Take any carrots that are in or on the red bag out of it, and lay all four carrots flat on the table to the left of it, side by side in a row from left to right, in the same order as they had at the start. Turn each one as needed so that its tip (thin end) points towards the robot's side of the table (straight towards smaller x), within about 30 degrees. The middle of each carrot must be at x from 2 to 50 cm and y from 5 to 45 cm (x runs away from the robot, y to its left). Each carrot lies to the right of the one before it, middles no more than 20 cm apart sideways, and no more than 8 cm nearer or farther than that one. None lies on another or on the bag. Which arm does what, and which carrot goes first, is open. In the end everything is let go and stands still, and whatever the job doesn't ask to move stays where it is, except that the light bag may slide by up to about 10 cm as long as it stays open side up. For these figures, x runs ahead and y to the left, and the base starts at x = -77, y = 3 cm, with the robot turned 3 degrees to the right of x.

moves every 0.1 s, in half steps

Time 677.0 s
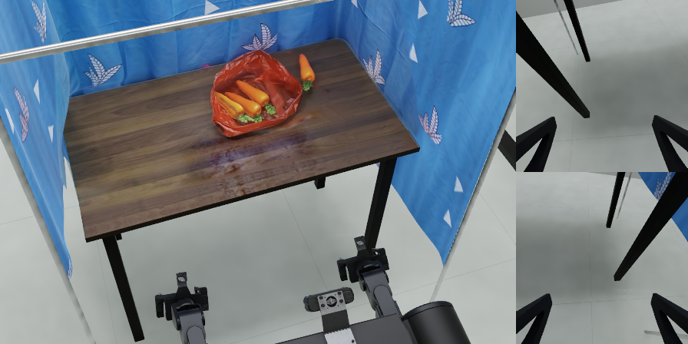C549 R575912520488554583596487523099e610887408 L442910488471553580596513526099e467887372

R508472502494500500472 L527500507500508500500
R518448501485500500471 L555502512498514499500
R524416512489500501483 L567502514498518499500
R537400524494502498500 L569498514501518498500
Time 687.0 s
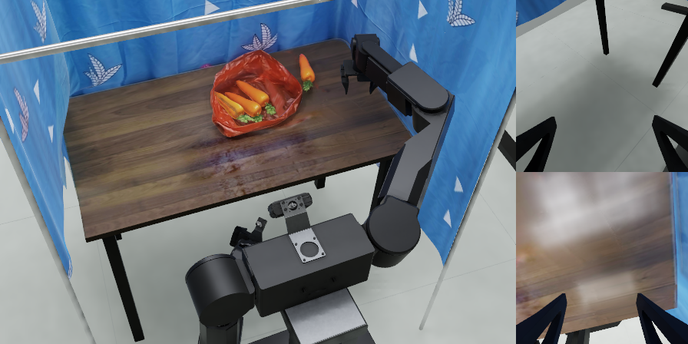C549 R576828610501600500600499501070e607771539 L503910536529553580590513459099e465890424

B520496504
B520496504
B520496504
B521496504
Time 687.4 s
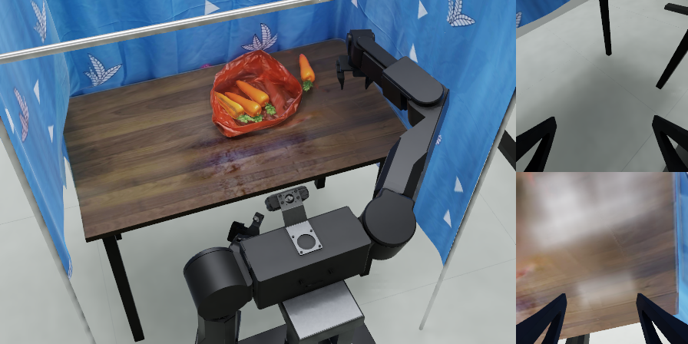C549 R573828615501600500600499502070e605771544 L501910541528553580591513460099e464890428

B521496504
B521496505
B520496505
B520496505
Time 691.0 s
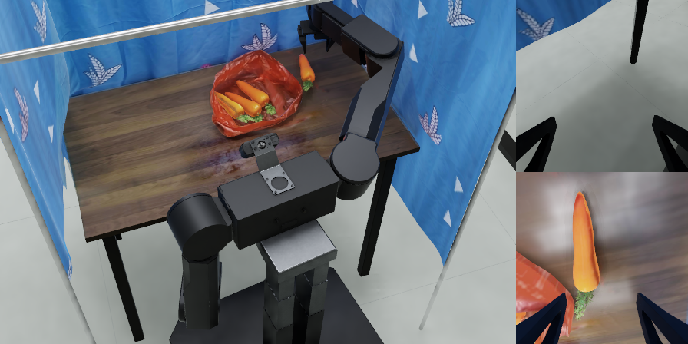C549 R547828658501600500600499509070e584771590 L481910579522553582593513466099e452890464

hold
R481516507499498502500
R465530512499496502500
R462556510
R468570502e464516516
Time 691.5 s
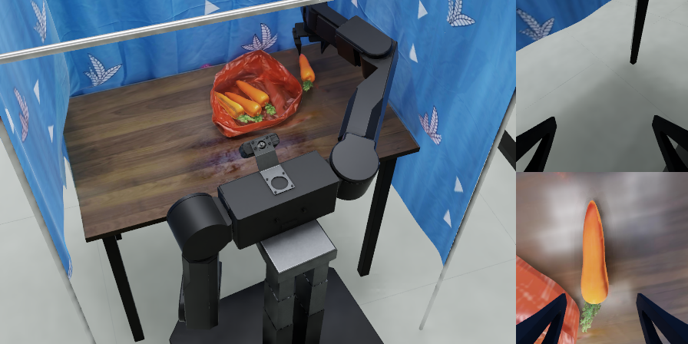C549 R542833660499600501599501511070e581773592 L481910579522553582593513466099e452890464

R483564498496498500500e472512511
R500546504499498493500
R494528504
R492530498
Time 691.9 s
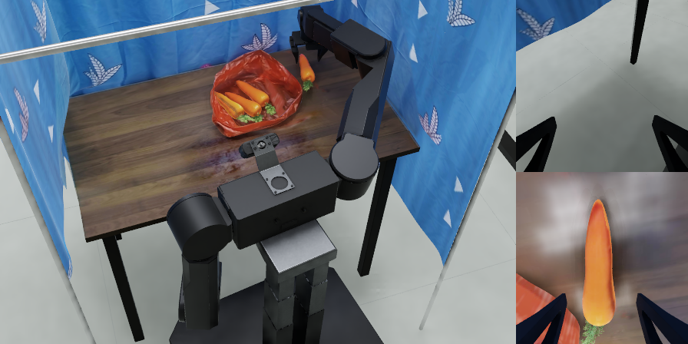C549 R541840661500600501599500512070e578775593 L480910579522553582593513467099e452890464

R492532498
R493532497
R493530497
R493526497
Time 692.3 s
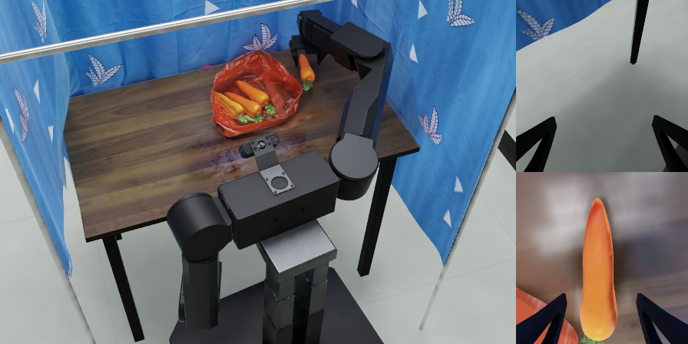C549 R542844661501600501599499512070e577776594 L480910579522553582593513467099e452890464

R492526498
R492526498
R492524498
R490516497
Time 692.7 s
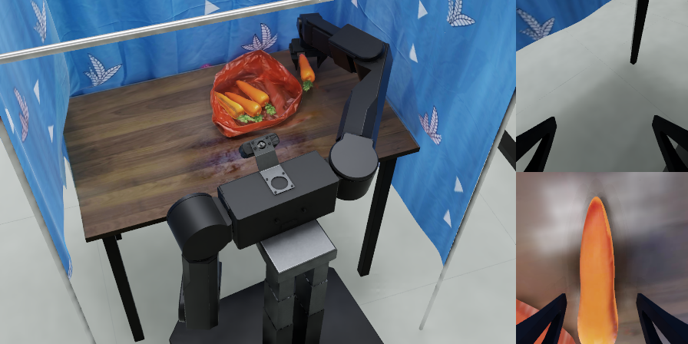C549 R542847661501600500599499512070e577778594 L480910579522553582593513467099e452890464

R490510497
R492508498
R490508497
R490508497
R492506498
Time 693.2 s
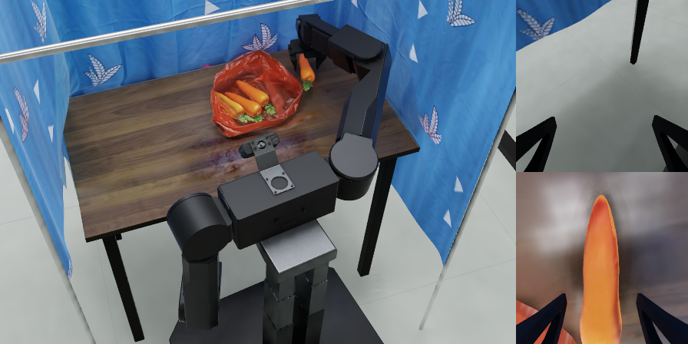C549 R541848660501600500599499512070e576778594 L480910579522553582593513467099e452890464

R498504499
hold
hold
R502500501499500502460
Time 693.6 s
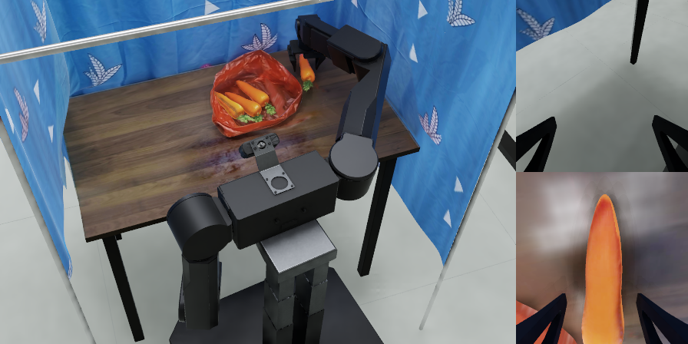C549 R540848660500600500599500513063e576779594 L480910579522553582593513467099e452890464

R502500501500500500460
R502500501500500500460
R503500499500500500465
R503500499500500500467
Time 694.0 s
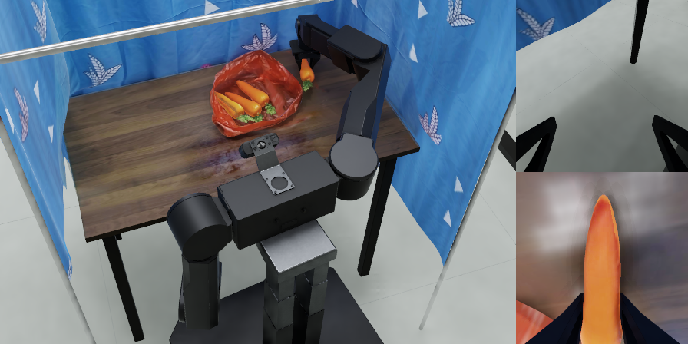C549 R540848660500600500599500513035e576779594 L480910579522553582593513467099e452890464

R503500499500500500467
R502500501500500500467
R502476501
R503454499
R501424503510490503490
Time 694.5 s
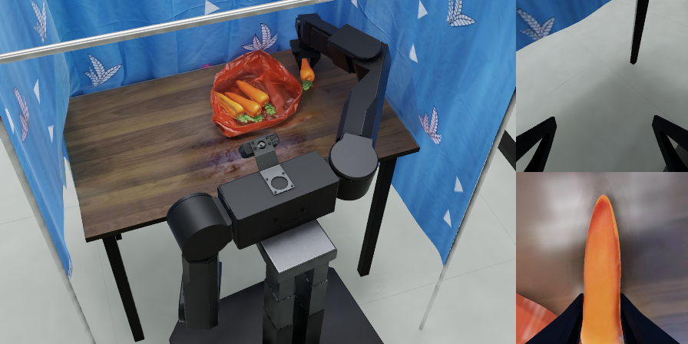C549 R540845660500600498599500514035e577777594 L480910579522553582593513467099e452890464

R497398510520480505490
R502394505522476506490
R512404503520478505490
R511418501516482503490
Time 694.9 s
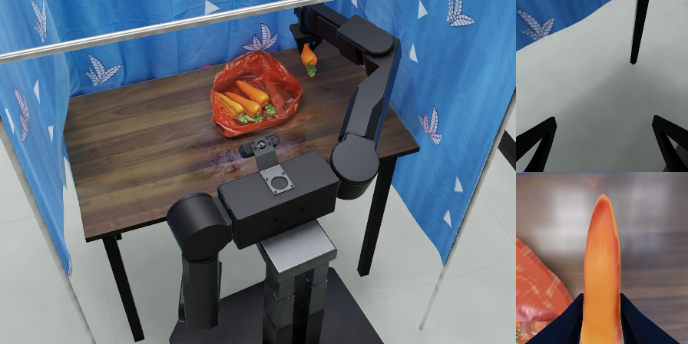C549 R540829661497599510596500530035e582770590 L480910579522553582593513467099e452890464

R505424503516484503490
R502450501510490503490
R504474500
R507488499
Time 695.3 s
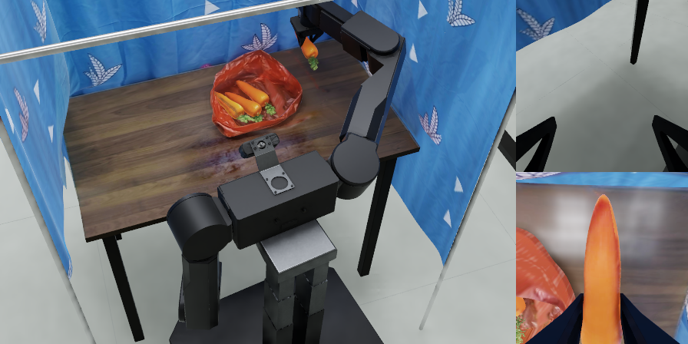C549 R539822661495599514594499535035e585767588 L480910579522553582593513467099e452890464

R509488500
R509488500
R508488502
R506488501
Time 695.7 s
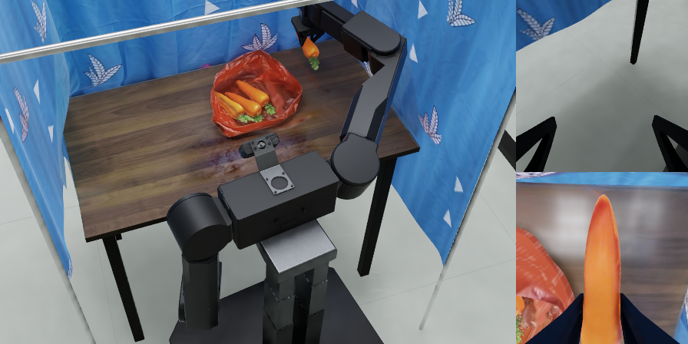C549 R540822661495599515594499535035e585767588 L480910579522553582593513467099e452890464

R502490501
R500494500
hold
hold
R493480492501492498490
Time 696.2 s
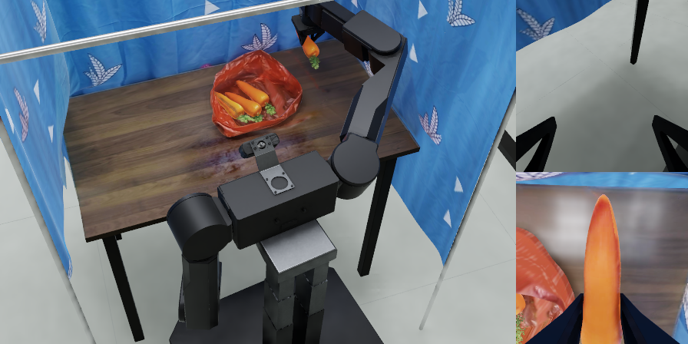C549 R540821660495599515593499536035e586766588 L480910579522553582593513467099e452890464

R485462486502484496490
R470466474502472496490
R458486467501464494490
R451504459499460493490
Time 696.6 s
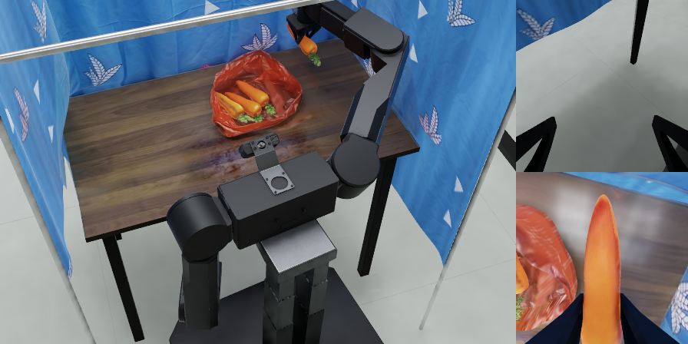C549 R535816655496599515584496554035e586763586 L480910579522553582593513467099e452890464

R451504459499460493490e487482496
R450498460501460494490e485478495
R453496459499460493490
R443502457499458493490
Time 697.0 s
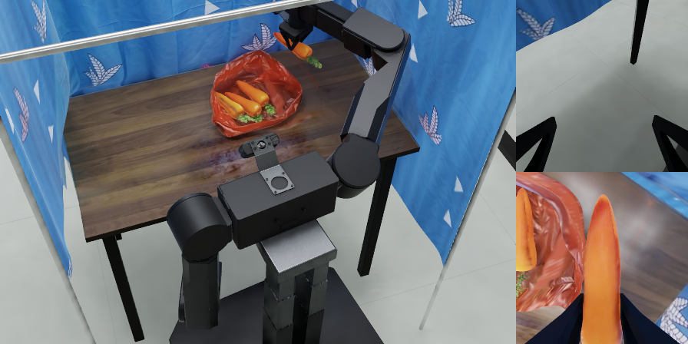C549 R528816648495599513566493575035e586761585 L480910579522553582593513467099e452890464

R440504458499458493490
R442500459501458494490
R442498459503458495490
R440498458502456496490
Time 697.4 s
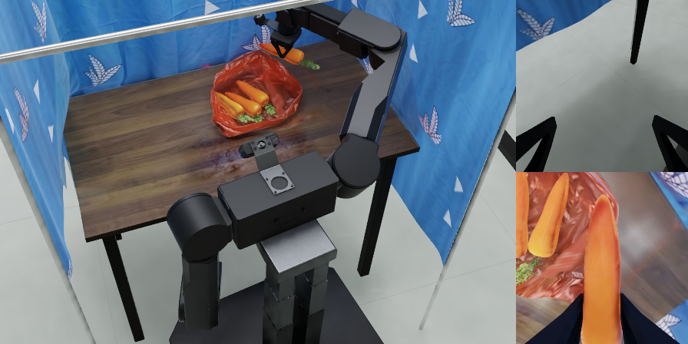C549 R520816641495599512542491591035e584760586 L480910579522553582593513467099e452890464

R440498458502456496490e469480500
R442498459504458497490e467478499
R446498456504460495490
R446502456501460498490
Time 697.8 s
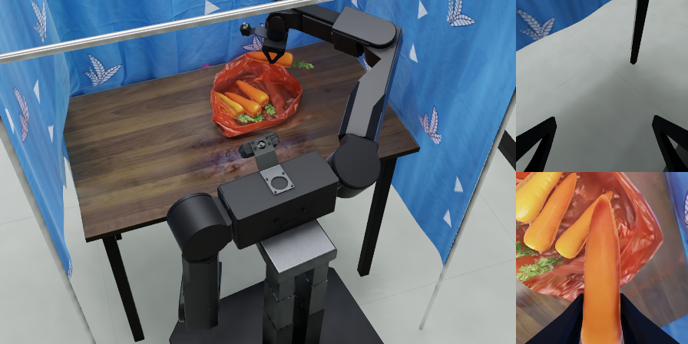C549 R511815633492599512514489598035e580758585 L480910579522553582593513467099e452890464

R445504458503458499490
R442504459504458502490
R444506455502458501490
R444508455504458502490
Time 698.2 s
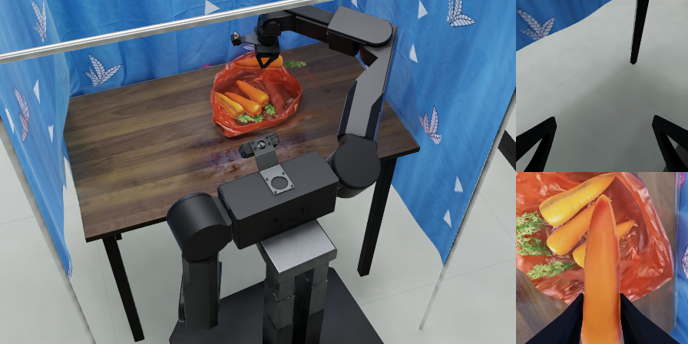C549 R503814626486598514486484598035e577757586 L480910579522553582593513467099e452890464

R444512455503458504490e466494506
R446516451501458503490e463496507
R448512455504460500490
R447510454504460502490
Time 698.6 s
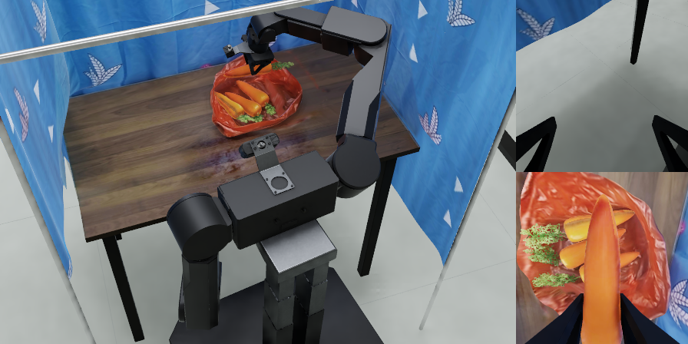C549 R494814619479597513460479589035e574756586 L480910579522553582593513467099e452890464

R443508452503458504490
R444516451501458503490
R446516451501458503490
R446514451503458504490
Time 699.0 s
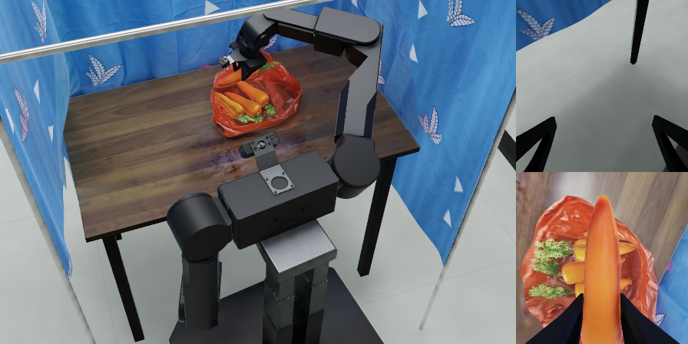C549 R486814612473596511437474573035e569758588 L480910579522553582593513467099e452890464

R444512451502458505490
R443512448501458503490
R444512451502460501490
R441512451504460502490e448532519
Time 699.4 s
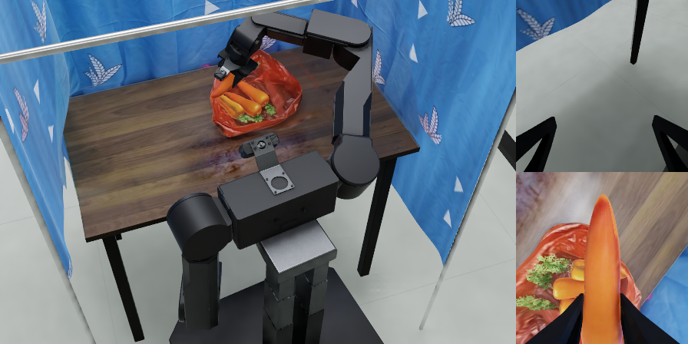C549 R478814603469595507419470551035e563761590 L480910579522553582593513467099e452890464

R443510452502460501490e445534518
R445512453500460496490
R442508454503462495490
R440506453503462493490
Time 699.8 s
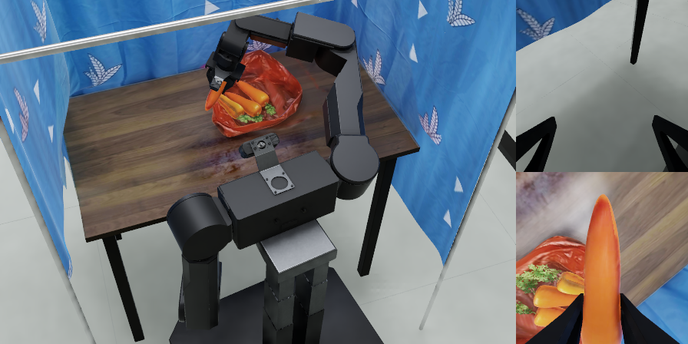C549 R470814596471596503407471524035e553765592 L480910579522553582593513467099e452890464

R445510453501462489490
R444510455500464487490
R446510456501464485490
R457504450507462481490
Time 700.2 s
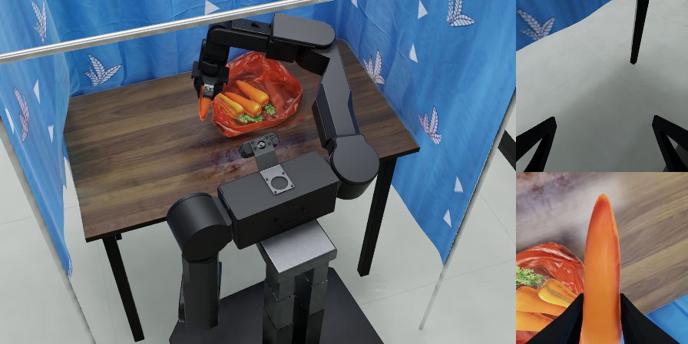C549 R461815591480598499402480501035e539761588 L480910579522553582593513467099e452890464

R456516443510460480490
R464560447504466478490e422480464
R471582450502470479490e424482463
R486572473505478480490
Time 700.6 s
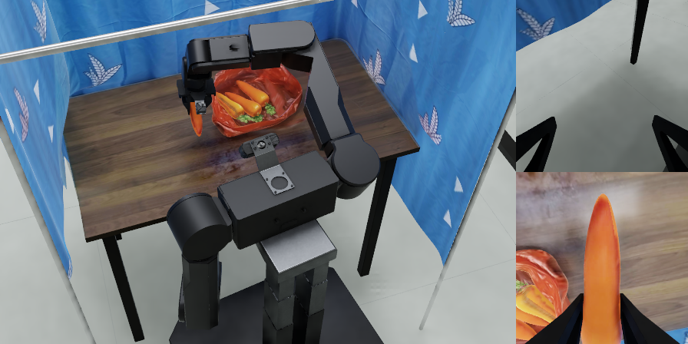C549 R455825583492600499403492479035e526756582 L480910579522553582593513467099e452890464

R487564480504484487490
R489568481503488490490e456508485
R488574479500490491490e456512485
R496568480499492488490
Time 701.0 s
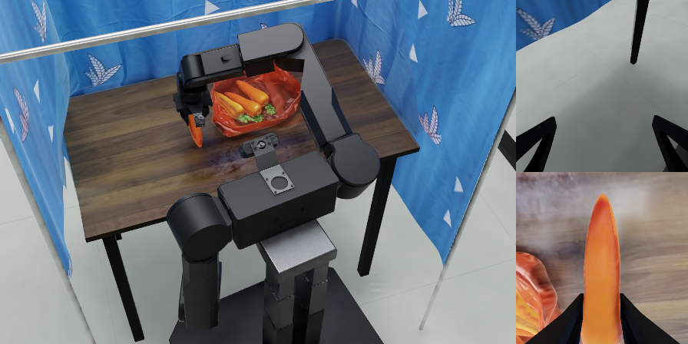C549 R453835582496600502404497472035e520756579 L480910579522553582593513467099e452890464

R494544481496494494490
R494542484495496496490
R494542486497496496490e475508492
R494542484498496495490e472506489
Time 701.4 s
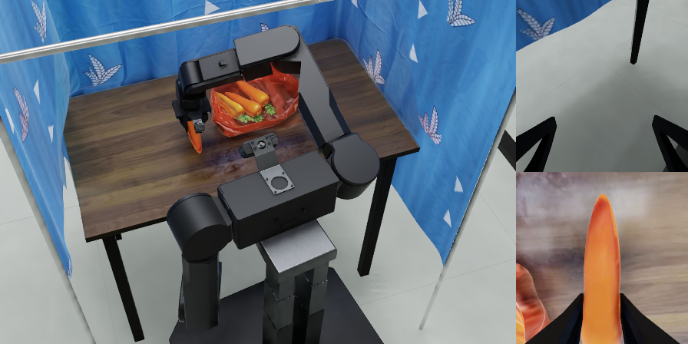C549 R453841582497600501404498470035e518758579 L480910579522553582593513467099e452890464

R498534486499496493490
R494526486
R494526488
R495530487
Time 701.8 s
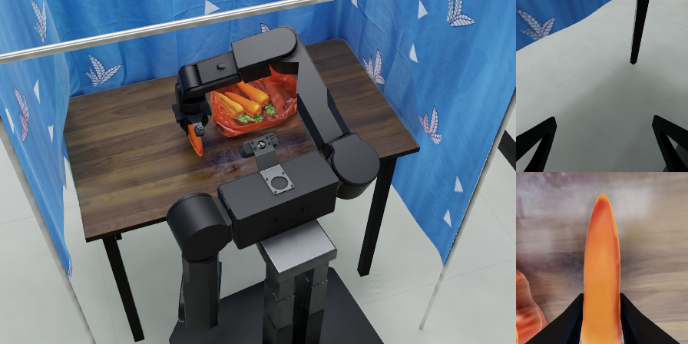C549 R453843582498600502405499470035e516758578 L480910579522553582593513467099e452890464

R494534484495498496490e478514496
R494528484495498496490e478510494
R496520485
R493514488
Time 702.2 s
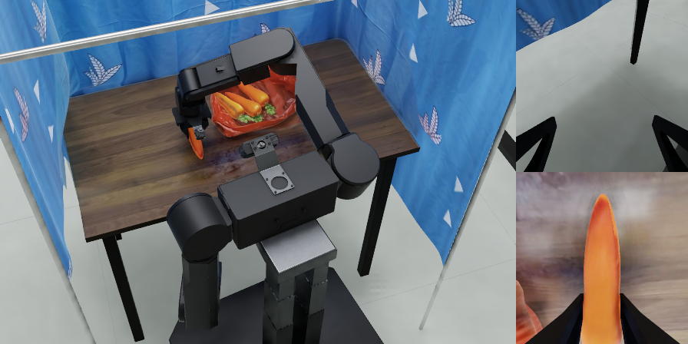C549 R453845581499600502405500469035e515759578 L480910579522553582593513467099e452890464

R494512488
R494512488
R494514488
R494514488
R497510492
hold
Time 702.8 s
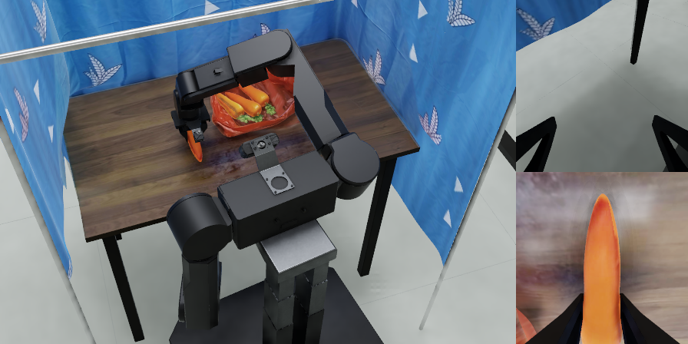C549 R452847580500600500405500469035e514760578 L480910579522553582593513467099e452890464

hold
hold
R500500500500500500537
R500500500500500500537
R505472504500498500532
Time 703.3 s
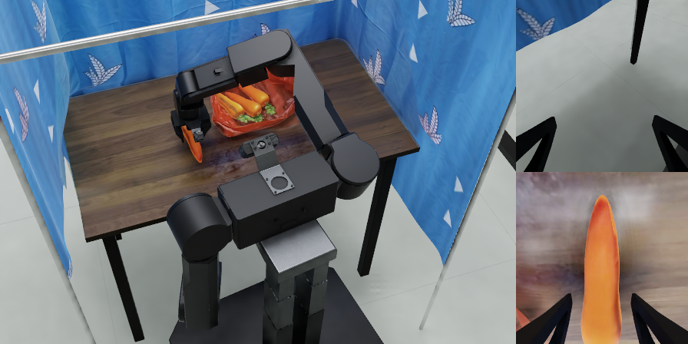C549 R452847579500600499405500469064e514759577 L480910579522553582593513467099e452890464

R509442509500498500512
R516406530508496502500
R524382543509494504500
R545392559507492503500
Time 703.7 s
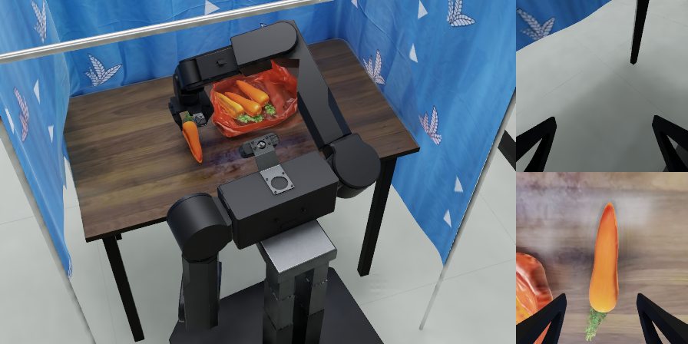C549 R454832582500600498407500463070e518750573 L480910579522553582593513467099e452890464

R559408575505494503500
R565440576504494500500e573470513
R560462569506494501500e569490522
R556478554499492502500
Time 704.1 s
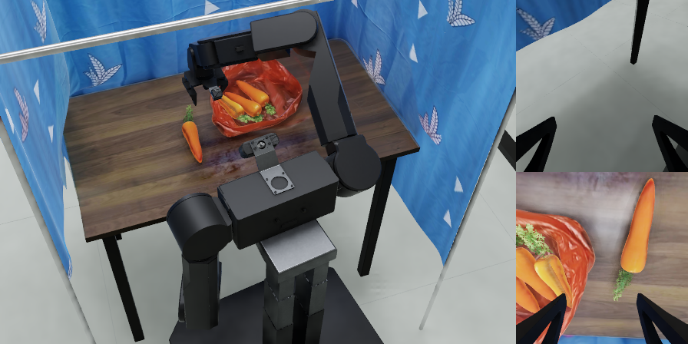C549 R464821595500600500410500457070e529743574 L480910579522553582593513467099e452890464

R557486557502490501500
R561492563503492499500
R563486566502494501500e571516532
R561486567504494502500e572520535
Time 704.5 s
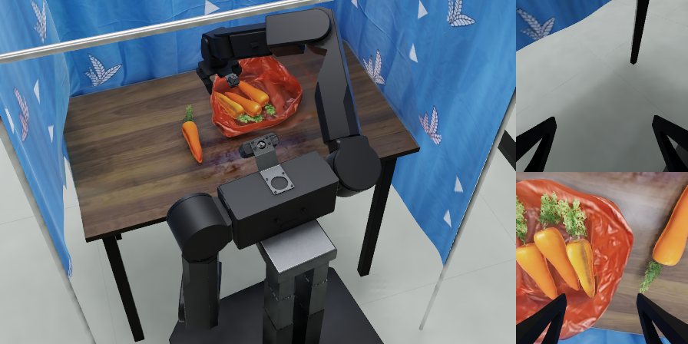C549 R474820606502600501414502450070e538744578 L480910579522553582593513467099e452890464

R554496558497494507500
R557504561499492502500
R559500566500494500500
R562498570502496501500e557526525
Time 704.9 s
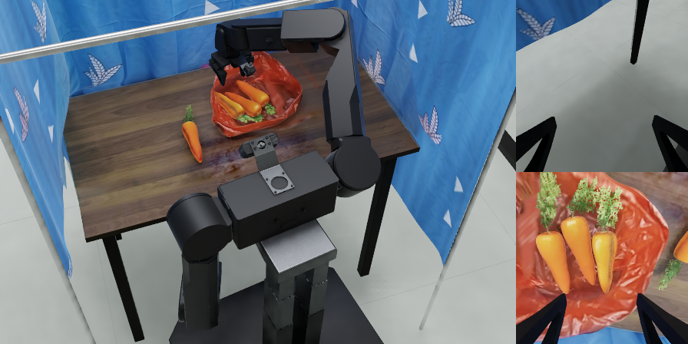C549 R483820616501600501419502442070e548747582 L480910579522553582593513467099e452890464

R562500570502496501500e557532525
R553516559496496505500
R548520557501498503500
R542520547501500503500
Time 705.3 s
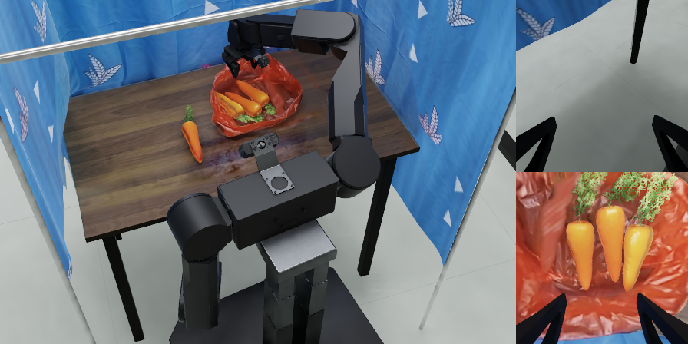C549 R491823626500600500422500437070e555753586 L480910579522553582593513467099e452890464

R541520540500500500500
R531512528e527524513
R522514519e524524514
R513520511
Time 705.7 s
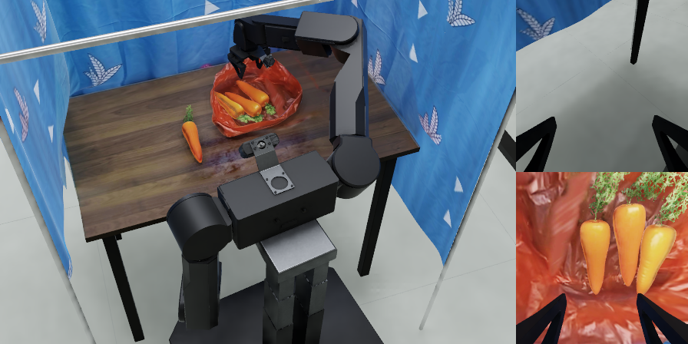C549 R495827630501600500423501436070e557757588 L480910579522553582593513467099e452890464

R514520511
R516514512501500503500
R516512512
R516512512
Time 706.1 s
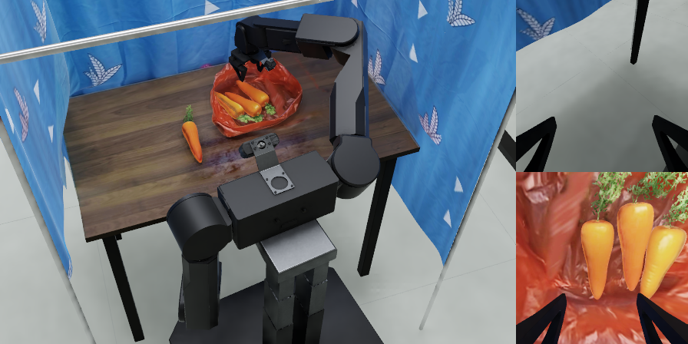C549 R495830631500600499423500436070e557759589 L480910579522553582593513467099e452890464

R514512511
R516512512
R517506511
R515502510
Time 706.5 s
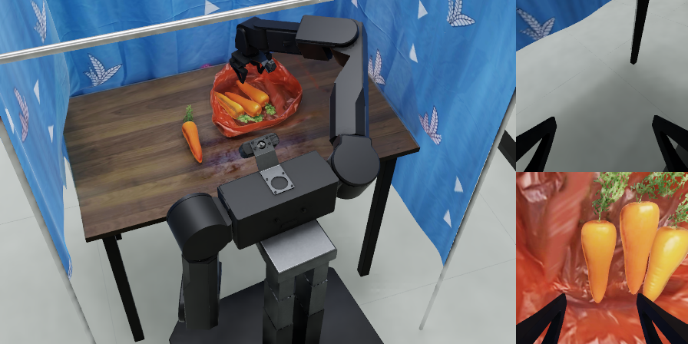C549 R495832631500600499423500436070e558760590 L480910579522553582593513467099e452890464

R514498509
R514498509
R514498509
R514498509
R511498505
